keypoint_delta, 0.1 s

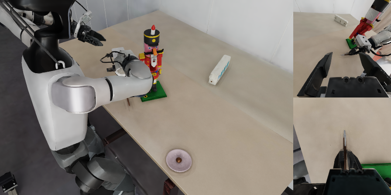R -110 583 753, -15 81 56, 96 -1 27, 7. L -187 460 829, 89 44 -11, 0 -24 -97, 68. Camera 624, 0 69 73, 100 0 0

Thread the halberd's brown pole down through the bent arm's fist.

R498484468490467534476468531 L499495502493508490499506500
